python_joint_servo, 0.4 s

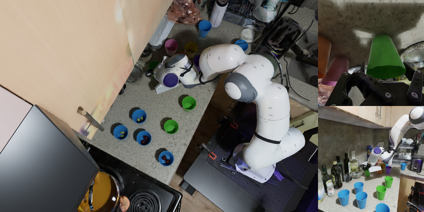R joints -28 40 19 -109 -103 159 110, 689 -96 66, 51 -30 -81, 51 86 0, 84. Camera 285 389 1424, 17 -22 -96, -79 -61 0
arm.servo_j([-0.482, 0.698, 0.339, -1.897, -1.797, 2.776, 1.916])
arm.gripper.move(0.084)

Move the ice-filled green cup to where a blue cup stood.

arm.servo_j([-0.482, 0.728, 0.340, -1.869, -1.754, 2.782, 1.855])
arm.gripper.move(0.039)
